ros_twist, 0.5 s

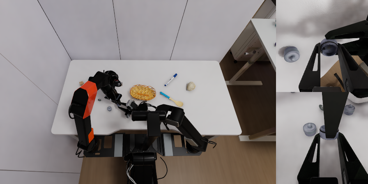R 232 146 52, 43 89 -16, 90 -43 0, 25. L 239 157 66, -18 -35 -92, -40 -83 39, 26. Camera -167 38 937, 49 -1 -87, 0 -100 1

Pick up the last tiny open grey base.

right_twist: {linear: {x: 0.000, y: 0.000, z: 0.001}, angular: {x: 0.00, y: 0.00, z: 0.00}}
right_gripper: {position: 0.045}
left_twist: {linear: {x: 0.001, y: 0.000, z: 0.001}, angular: {x: -0.01, y: 0.00, z: 0.01}}
left_gripper: {position: 0.018}
